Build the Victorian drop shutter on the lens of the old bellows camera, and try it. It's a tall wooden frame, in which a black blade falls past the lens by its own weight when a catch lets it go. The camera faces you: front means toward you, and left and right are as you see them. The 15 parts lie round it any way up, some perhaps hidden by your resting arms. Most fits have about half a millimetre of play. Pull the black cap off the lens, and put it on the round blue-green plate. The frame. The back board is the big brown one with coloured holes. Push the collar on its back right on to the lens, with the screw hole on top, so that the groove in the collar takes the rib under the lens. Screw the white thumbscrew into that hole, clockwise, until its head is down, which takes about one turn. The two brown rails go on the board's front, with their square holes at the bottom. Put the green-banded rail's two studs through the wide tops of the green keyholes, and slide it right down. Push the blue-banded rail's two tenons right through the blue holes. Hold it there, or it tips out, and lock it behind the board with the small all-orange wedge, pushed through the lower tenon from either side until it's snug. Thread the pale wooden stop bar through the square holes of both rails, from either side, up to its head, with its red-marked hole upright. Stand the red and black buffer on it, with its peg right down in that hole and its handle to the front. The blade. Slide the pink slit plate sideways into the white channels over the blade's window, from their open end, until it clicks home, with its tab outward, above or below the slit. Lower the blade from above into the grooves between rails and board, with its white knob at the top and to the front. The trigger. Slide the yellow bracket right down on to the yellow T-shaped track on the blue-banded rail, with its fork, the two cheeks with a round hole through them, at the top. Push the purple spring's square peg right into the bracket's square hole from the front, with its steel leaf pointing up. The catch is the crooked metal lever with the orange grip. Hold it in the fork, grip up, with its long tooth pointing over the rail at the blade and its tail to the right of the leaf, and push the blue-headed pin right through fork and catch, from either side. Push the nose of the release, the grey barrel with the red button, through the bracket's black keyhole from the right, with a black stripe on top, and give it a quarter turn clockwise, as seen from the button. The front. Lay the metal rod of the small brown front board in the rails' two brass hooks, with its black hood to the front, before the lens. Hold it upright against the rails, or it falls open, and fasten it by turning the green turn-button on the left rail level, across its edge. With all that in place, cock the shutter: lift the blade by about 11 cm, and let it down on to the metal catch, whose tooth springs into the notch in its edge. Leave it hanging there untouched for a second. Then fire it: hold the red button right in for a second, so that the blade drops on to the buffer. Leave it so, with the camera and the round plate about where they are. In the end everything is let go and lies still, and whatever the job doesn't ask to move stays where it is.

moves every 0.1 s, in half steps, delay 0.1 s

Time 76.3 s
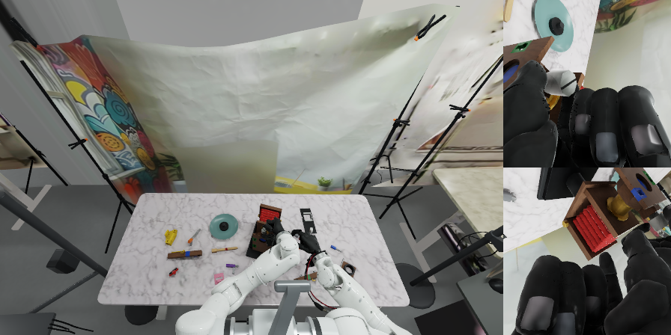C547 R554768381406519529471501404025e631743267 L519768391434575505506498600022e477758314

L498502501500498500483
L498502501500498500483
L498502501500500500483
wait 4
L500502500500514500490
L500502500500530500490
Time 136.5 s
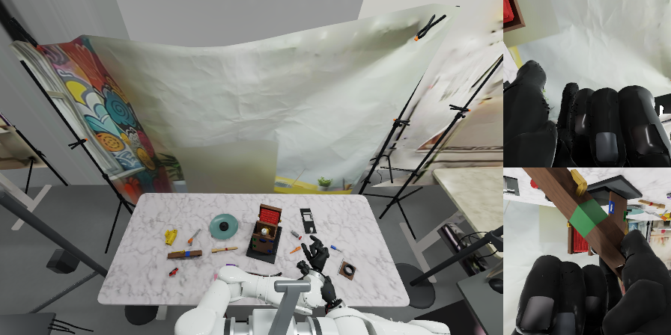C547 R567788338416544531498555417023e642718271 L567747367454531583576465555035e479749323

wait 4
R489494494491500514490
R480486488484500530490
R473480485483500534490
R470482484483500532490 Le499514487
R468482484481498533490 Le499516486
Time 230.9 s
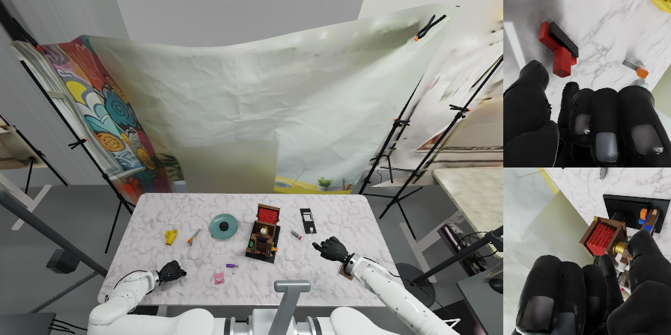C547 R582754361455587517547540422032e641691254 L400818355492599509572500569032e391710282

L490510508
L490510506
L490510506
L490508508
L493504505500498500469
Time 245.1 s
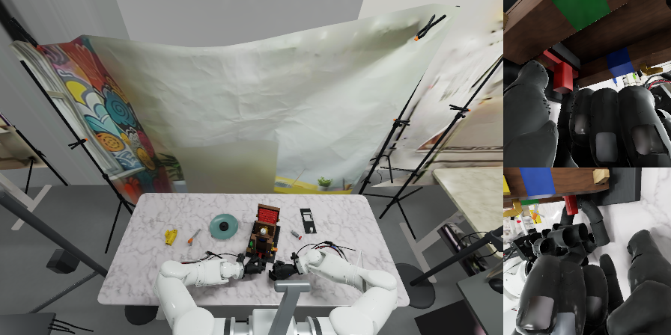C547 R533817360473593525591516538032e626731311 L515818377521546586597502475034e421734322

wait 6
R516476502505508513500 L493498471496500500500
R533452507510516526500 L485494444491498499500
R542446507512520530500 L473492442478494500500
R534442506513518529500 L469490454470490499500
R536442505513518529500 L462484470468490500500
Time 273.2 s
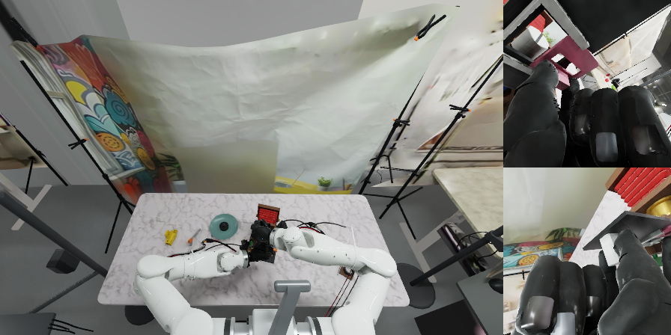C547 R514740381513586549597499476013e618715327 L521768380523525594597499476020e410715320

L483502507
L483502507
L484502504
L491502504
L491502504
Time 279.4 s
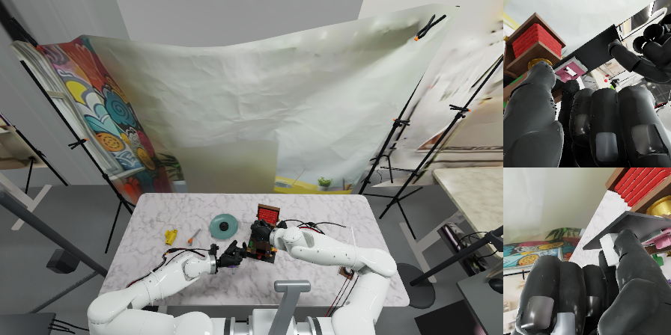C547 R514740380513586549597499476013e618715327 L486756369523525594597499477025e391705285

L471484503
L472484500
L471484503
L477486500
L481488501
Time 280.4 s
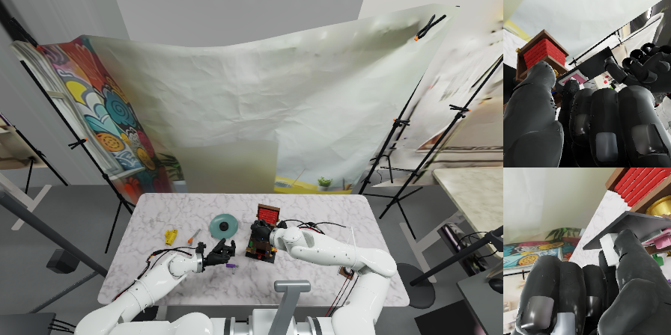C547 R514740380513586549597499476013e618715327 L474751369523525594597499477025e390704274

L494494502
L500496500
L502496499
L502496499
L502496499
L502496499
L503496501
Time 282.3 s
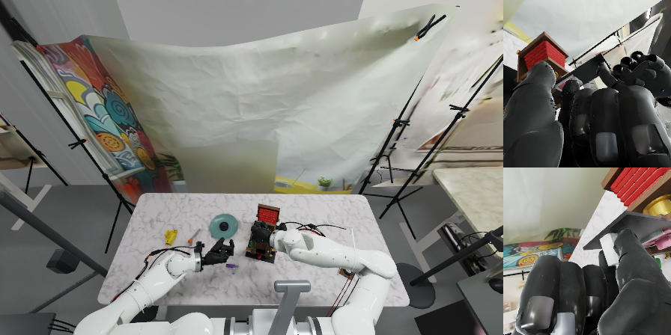C547 R514744381513586550597500476013e619717326 L474750369523525594597499477025e390704274

R499510498
R500514500
R500518500
R500518500
R500510500
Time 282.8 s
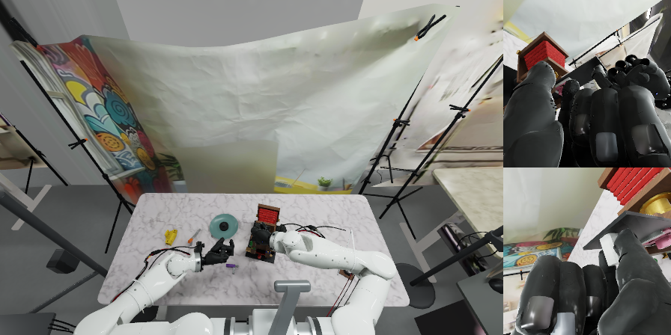C547 R514747381513586550597500476013e619718325 L474750369523525594597499477025e390704274

R500512500
R500514500
R500518500
R500518500
R500512500
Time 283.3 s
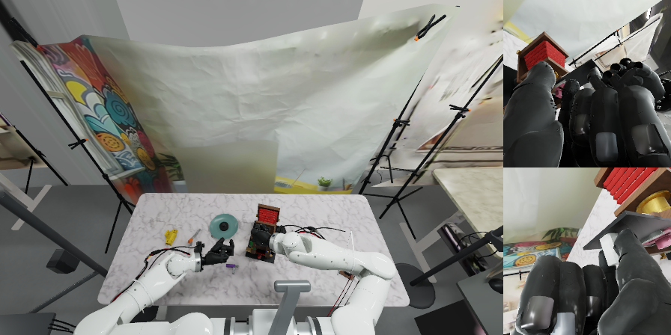C547 R514750381513586550597500476013e619720325 L474750369523525594597499477025e390704274

R500512500
R500514500
R502518499
R502518499
R500512500
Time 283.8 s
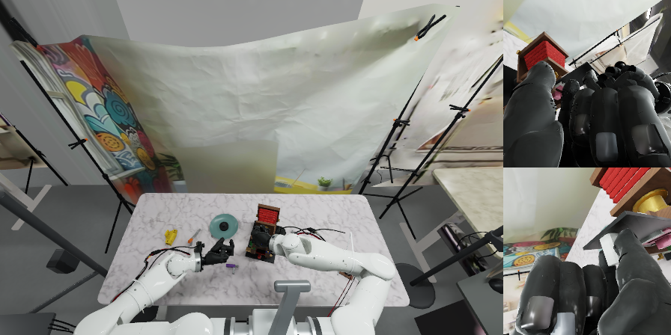C547 R514753381513586550597500476013e619721324 L474750369523525594597499477025e390704274

R500512500
R500514500
R500518500
R500518500
R500512500
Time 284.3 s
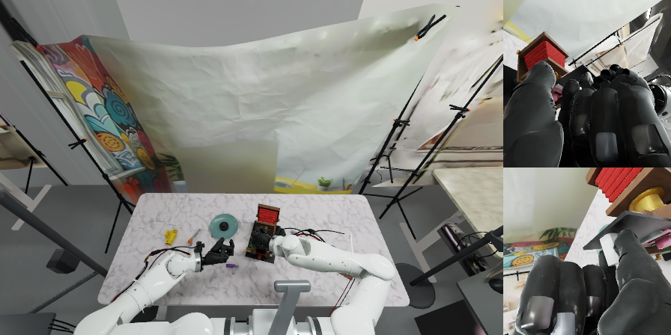C547 R514756381513586550597500476013e619722324 L474750369523525594597499477025e390704274

R500512500e499514496
R500516500e498514494
R500516500
R500516500
R500512500
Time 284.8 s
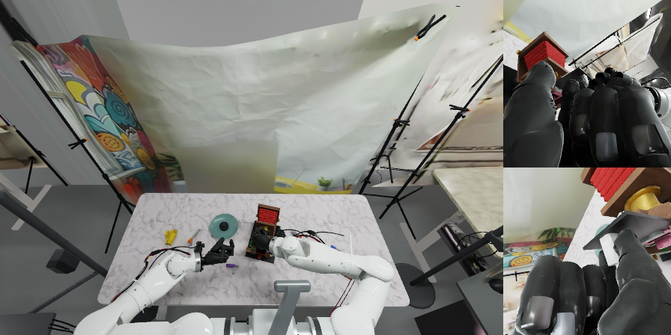C547 R514759381513586550597500476013e619724323 L474750369523525594597499477025e390704274

R500512500
R500514500
R500516500
R500518500
R500512500
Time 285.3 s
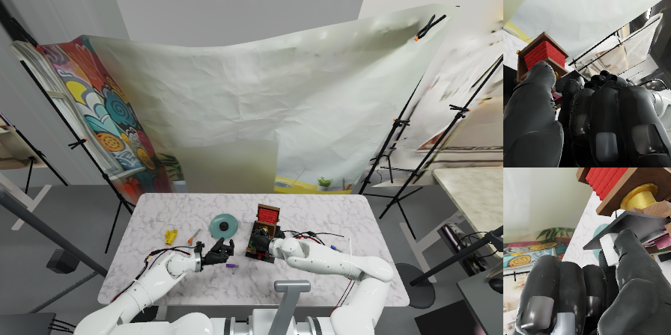C547 R514762381513586550597500476013e619725323 L474750369523525594597499477025e390704274

R500512500
R500514500
R500518500
R500518500
R500512500
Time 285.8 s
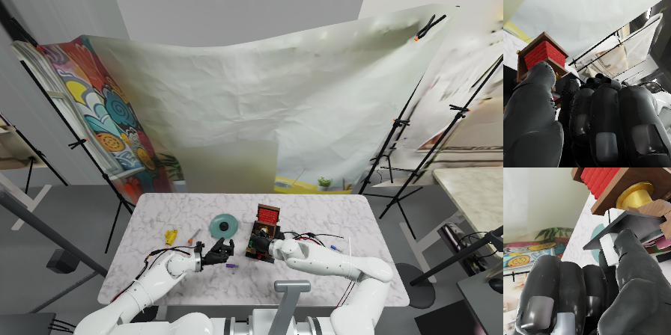C547 R514765381513586550597500476013e619726322 L474750369523525594597499477025e390704274

R498512501
R498514501
R500516500
R500516500
R500512500
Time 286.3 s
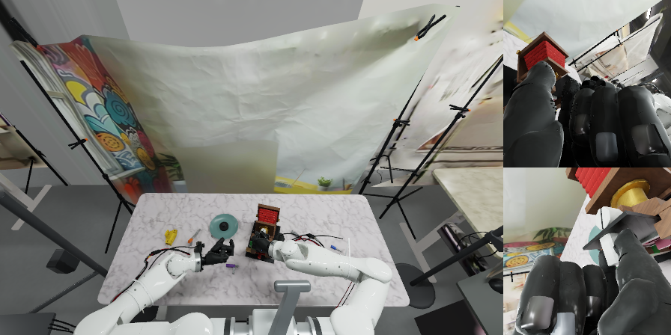C547 R514768381513586550597500476013e619727322 L474750369523525594597499477025e390704274

R500512500
R500514500
R500518500
R498514501
R498510501
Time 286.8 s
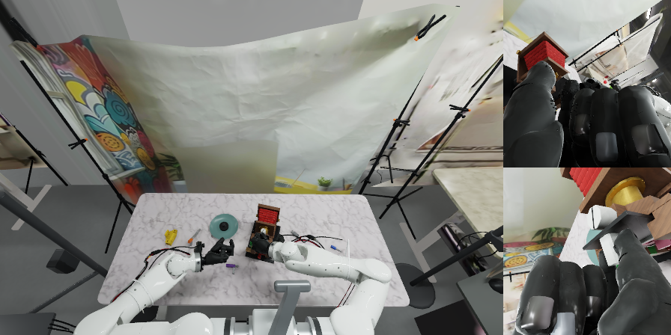C547 R514771381513586550597500476013e619728322 L474750369523525594597499477025e390704274

R500508500
R500508500
R500508500
R500506500
R500506500
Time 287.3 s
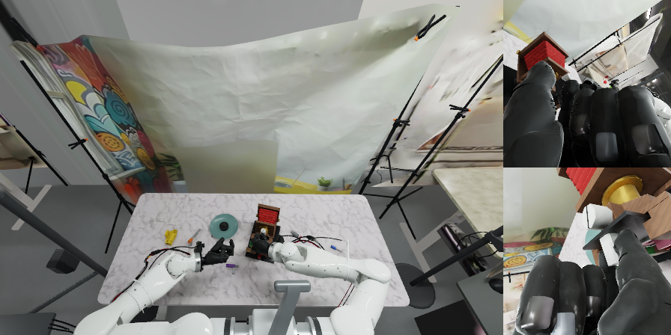C547 R514772381513586550597500476013e618728322 L474750369523525594597499477025e390704274

R500504500
hold
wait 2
R500502500500502500514
R500502500500502500513
R500502500500500500509
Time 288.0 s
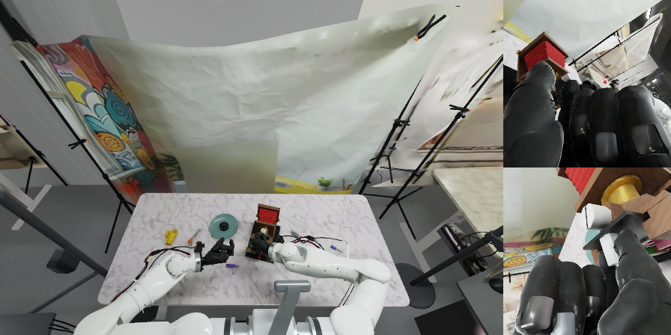C547 R515773381513586550597500475018e618728321 L474750369523525594597499477025e390704274

hold
hold
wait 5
R503476492 L483494522498488490500
R508450488 L464488546496478478500
R505452496 L474496532495484487500
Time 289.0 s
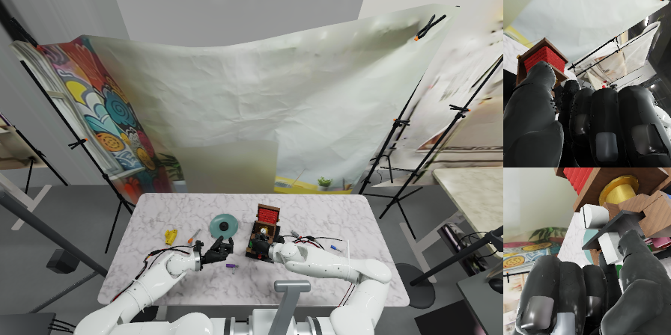C547 R515770379513586549597499476019e620727320 L470748374518524596598491484025e390704274

R525460499 L476500526496486489500
R549462494 L470492538495482481500
R544460498 L471496535494484485500
R547474499503500501505 L474496532495484487500
R562486500503500501505 L471494535495482482500
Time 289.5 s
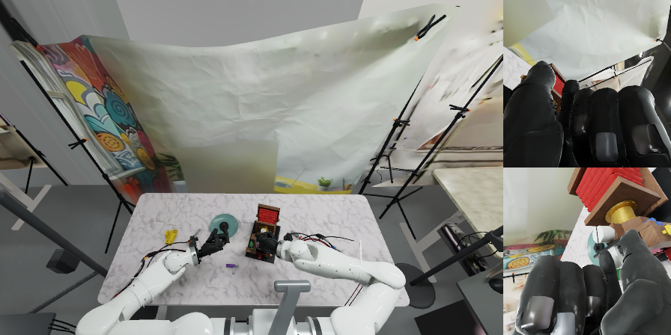C547 R525762378513586549597499476021e628721314 L464746382508526596597478498025e390704277

R565488503 L471496535495482482500
R563490501503500501505 L469498536494482485500
R567490502503500501505 L470494538493482483500
R565492503 L471494535493482483500
R563494501 L471494535496482484500
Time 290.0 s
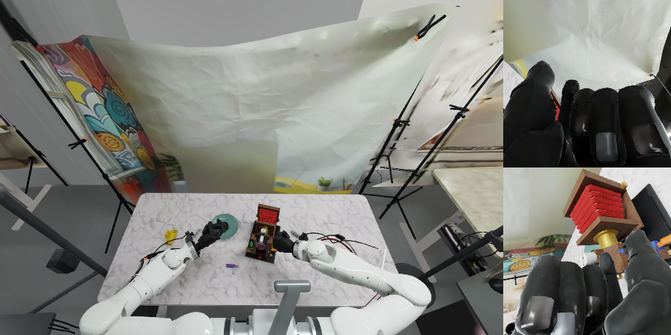C547 R543761378512586550597500476027e638714300 L456743392496531595591463516025e391705281

R567494502 L470492538495482482500
R565494503 L471494535496484484500
R536494505 L465492542495480481500
R510496505 L457492551493474477500
R499494503 L456492552493474477500
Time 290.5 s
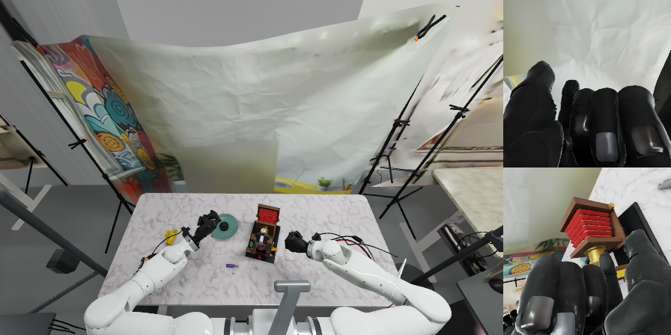C547 R554761378512586550597500476027e642709291 L447741403485537592579448534025e391705286

R500494504 L456494552492474475500
R500494504 L453496550492474475500
R501496502 L454496548493474477500
R499496503 L453500546493472477500
R499496503 L453504544494474474500
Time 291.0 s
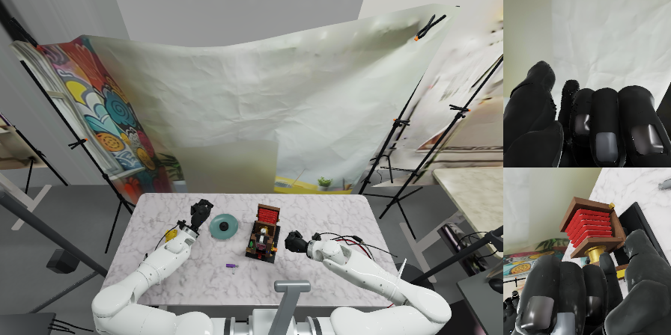C547 R554761378512586550597500476027e642709291 L435739416473548584554435554025e393706293

R501494502 L452510542494474474500
R499494503 L449512541492472475500
R499496503 L450516537492474475500
R499496503 L447518535493474477500
R499494503 L444526532493474477500
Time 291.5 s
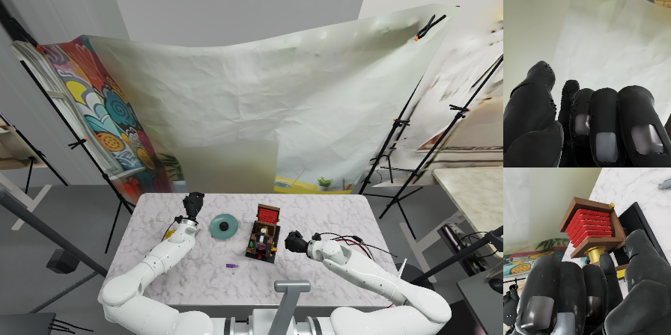C547 R554761378512586550597500476027e642709291 L422743426467560573523430568025e396707301

R499494503 L445530530492474475500
R499496503 L443538524492472475500
R499496503 L443540520492472475500
R499494503 L447544514492474475500
R499494503 L449544511493474477500
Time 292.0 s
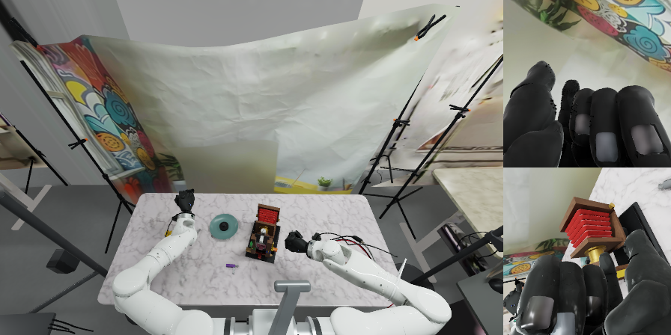C547 R554761378512586550597500476027e642709291 L408751432467572561489433573025e400711307

R499496503 L453548505492474475500
R499496503 L455550500492472475500
R499494503 L459552494492472475500
R499494503 L464554490492474475500
R499496503 L466556485492474475500
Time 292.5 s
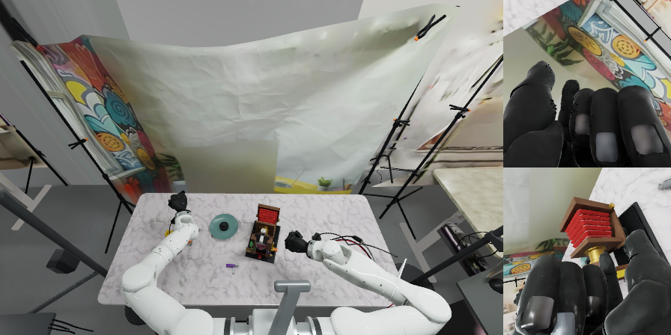C547 R554761378512586550597500476027e642709291 L398764432472583548457444571025e404716311

R499496503 L468556483492474475500
R499494503 L472558477492474475500e511532500
R499494503 L475558473492472475500e510534498
R499496503 L479564467492472473500
R499496503 L480564465492474473500
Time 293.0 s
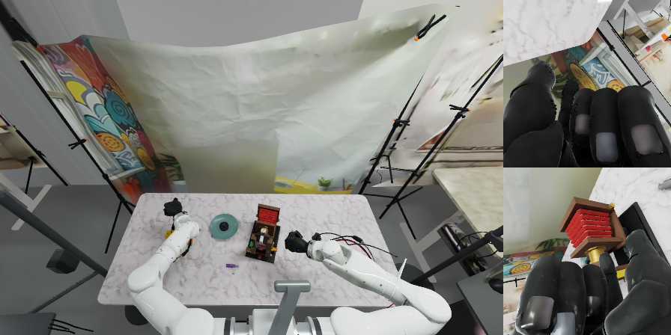C547 R554761378512586550597500476027e642709291 L391778426482591537430462560025e406722312

R499494503 L479564463492474475500
R499494503 L482562464492474475500
R499496503 L491538478496484484500
R499496503 L489538476497484486500
R499494503 L487552471494478479500
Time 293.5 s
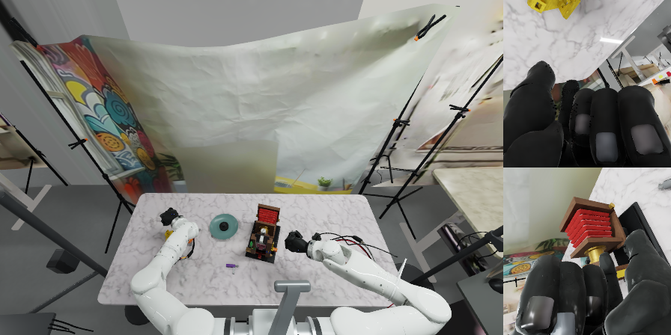C547 R554761378512586550597500476027e642709291 L387791419493595530414479546025e408726313

R499494503 L489540476494484485500
R499496503 L488532481496486489500
R499496503 L490538480494484485500
R499494503 L491542478494484485500e512524498
R499494503 L492526486496490491500e507522495
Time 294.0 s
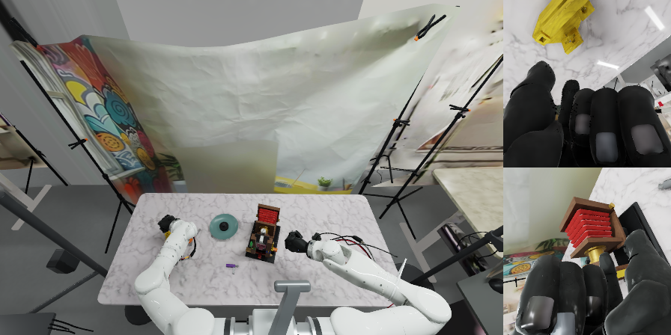C547 R554761378512586550597500476027e642709291 L385800414502597526406493533025e410730313

R499496503 L496526491497494493500
R499496503 L499522496500496494500
R499494503 L501522497499496496500
R499494503 L499520498499496496500
R499496503 L499518498
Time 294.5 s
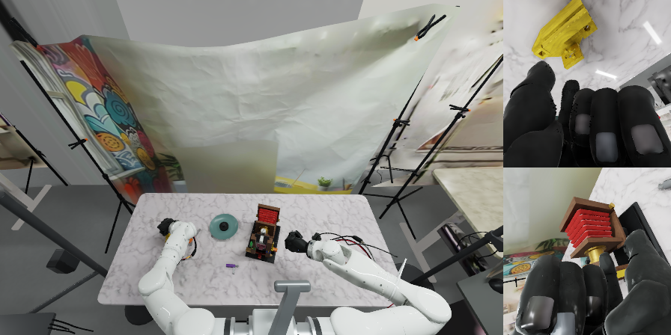C547 R554761378512586550597500476027e642709291 L385806413506597525404498529025e413733314

R499496503 L497516497499496496500
R499494503 L499518498
R499494503 L501514497
R499496503 L499508498
R499496503 L499504498
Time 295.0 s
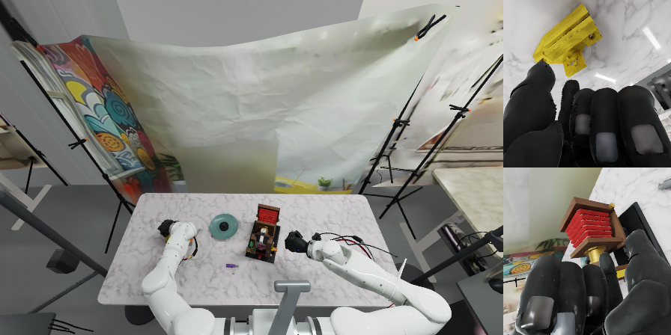C547 R554761378512586550597500476027e642709291 L384809413507597525404500527025e415735315

R499494503
R499494503
R499496503
R499496503
R499494503
R499494503
R499496503
R499496503
R499494503
R499494503
R499496503
R499496503
R499494503
R499494503
R499496503
R499496503
R499494503
R499494503
R499496503
R499496503
R499494503
R499494503
R499496503
R499496503 L500520496
R499494503 L499534492
R499494503 L500538489
R499496503 L500530494
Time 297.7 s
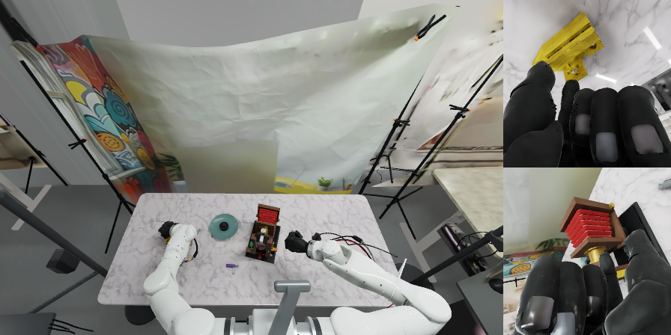C547 R554761378512586550597500476027e642709291 L384814411507597525404500528025e416737315

R499496503 L500524496
R499494503 L500520496
R499494503 L499516496
R499496503 L501514497
R499496503 L502516499
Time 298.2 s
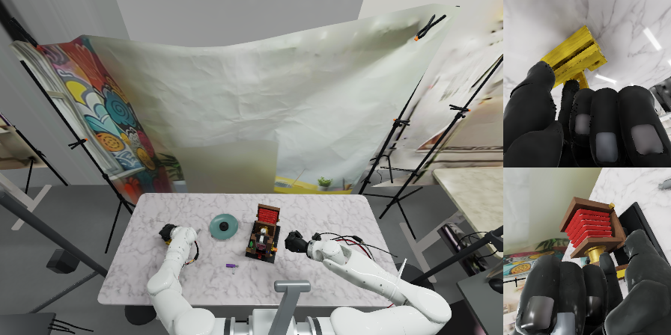C547 R554761378512586550597500476027e642709291 L384818411507597525404500527025e419740315

R499494503 L502516499
R499494503 L499514498
R499496503 L499508498500498500474
R499496503 L502504499500498500474
R499494503 L502502499500500500494
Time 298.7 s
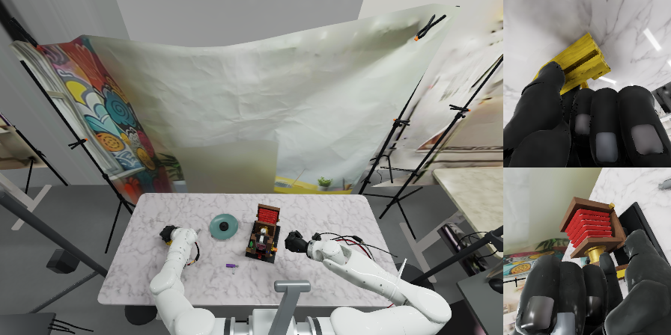C547 R554761378512586550597500476027e641710292 L384821411507597525404500527011e419740315

R499494503 L502502499500500500494
R499496503 L502502499500500500494
R499496503
R499494503
R499494503
R499496503
R499496503
R499494503
R499494503
R499496503
R499496503
R499494503
R499494503
R499496503
R499496503
R499494503
R499494503
R499496503
R499496503
R499494503
R499494503
R499496503
R499496503
R499494503
R499494503
R499496503
R499496503
R472494506489508504500 L500470500499502503494
R446494510478516511500 L500440500500506504494
R458488512488510509500 L494444507501506504494
R468492510490510506505 L493444494500512511494
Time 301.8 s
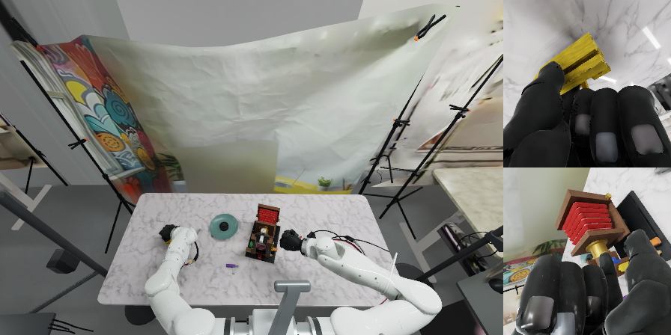C547 R547761379511591540595502470027e638713299 L384814410506597524404499529011e414737312

R458494512481514507505 L492436479498518518494
R455490511486510508500 L488436479498518516494
R460490513486512508500 L492440479498520516494
R453492512482514509500 L492434473498522518494
R456490513486512508500 L489440472499518515494
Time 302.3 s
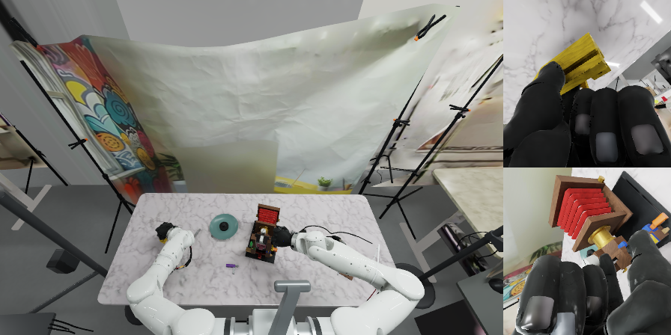C547 R535761380507597522591502459031e632717310 L382800403496598520412487545011e403728303

R460492513486514508500 L491440471499518515494
R456492513482514509500e460526541 L490436469498520516494
R458492512485512510500e462524536 L489440472498518516494e472466451
R456494515483514511506 L495440470498520516494e476468449
R449496513478516511506 L498438462496522519494
